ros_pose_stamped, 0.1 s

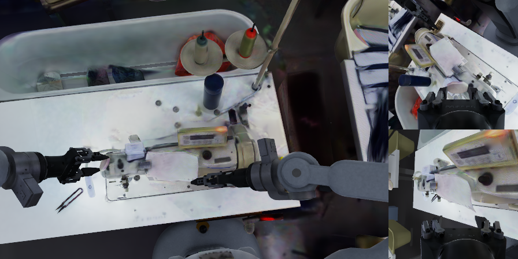R 274 3 263, 9 72 -68, 4 -69 -72, 69. L 343 261 342, 12 -57 -81, -58 62 -52, 42. Camera 179 35 1170, 27 -3 -96, -12 -99 0
right_pose: {position: {x: 0.2738, y: 0.0033, z: 0.2631}, orientation: {x: -0.918, y: 0.001, z: -0.051, w: 0.394}}
right_gripper: {position: 0.0689}
left_pose: {position: {x: 0.3429, y: 0.2607, z: 0.3422}, orientation: {x: 0.310, y: -0.900, z: 0.304, w: 0.040}}
left_gripper: {position: 0.0423}

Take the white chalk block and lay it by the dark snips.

right_pose: {position: {x: 0.2711, y: -0.0125, z: 0.2429}, orientation: {x: -0.946, y: 0.000, z: -0.052, w: 0.319}}
right_gripper: {position: 0.0696}
left_pose: {position: {x: 0.3489, y: 0.2776, z: 0.3341}, orientation: {x: 0.271, y: -0.930, z: 0.250, w: 0.001}}
left_gripper: {position: 0.0000}
